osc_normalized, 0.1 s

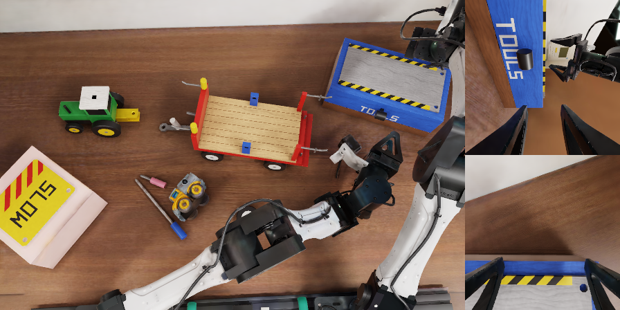R 566 -467 129, 52 -20 -83, -37 -93 0, 85. L 356 -346 96, 85 -53 0, 1 0 100, 36. Camera 23 28 898, 36 -2 -93, -4 -100 0

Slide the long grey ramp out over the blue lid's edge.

[0.000, 0.000, -0.009, 0.000, 0.000, 0.000, -0.71, 0.000, 0.000, 0.000, 0.000, 0.000, 0.000, 0.27]
